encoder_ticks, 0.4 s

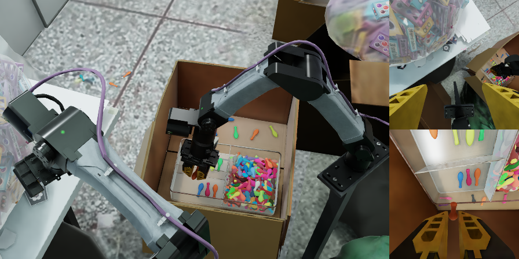R joints 45 129 79 -32 -13 103, 272 17 -59, -6 25 -97, -84 -53 -9, 14. L joints 12 78 98 -83 7 10, 277 349 303, 46 -2 -89, 0 -100 2, 93. Camera -279 463 1094, 47 -38 -80, -63 -78 0
2562,3514,2948,1684,1902,3226,14,2187,2931,3161,1100,2125,2166,93

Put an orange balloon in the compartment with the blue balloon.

2545,3586,2942,1748,1907,3181,0,2187,2931,3161,1100,2125,2166,93
